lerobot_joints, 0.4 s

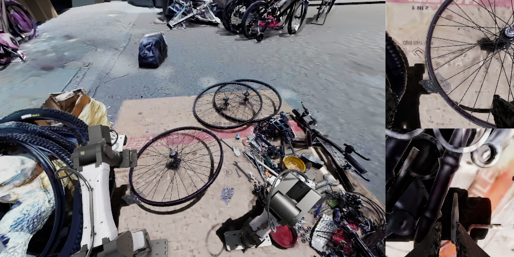R joints -59 93 50 -45 -10 -92, 157 -440 31, 16 6 -99, 53 -85 4, 17. L joints 12 76 100 -84 6 10, 274 275 325, 49 0 -87, 2 -100 1, 94. Camera -119 8 894, 69 -5 -72, -9 -100 -2
{"right_j1.pos": -59.4, "right_j2.pos": 92.8, "right_j3.pos": 49.9, "right_j4.pos": -45.2, "right_j5.pos": -9.8, "right_j6.pos": -92.2, "right_grip.pos": 18, "left_j1.pos": 12.2, "left_j2.pos": 76.4, "left_j3.pos": 99.5, "left_j4.pos": -84.2, "left_j5.pos": 6.1, "left_j6.pos": 9.7, "left_grip.pos": 100}

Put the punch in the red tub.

{"right_j1.pos": -59.5, "right_j2.pos": 94.5, "right_j3.pos": 50.7, "right_j4.pos": -44.9, "right_j5.pos": -9.8, "right_j6.pos": -92.4, "right_grip.pos": 17, "left_j1.pos": 12.2, "left_j2.pos": 76.4, "left_j3.pos": 99.5, "left_j4.pos": -84.2, "left_j5.pos": 6.1, "left_j6.pos": 9.7, "left_grip.pos": 100}
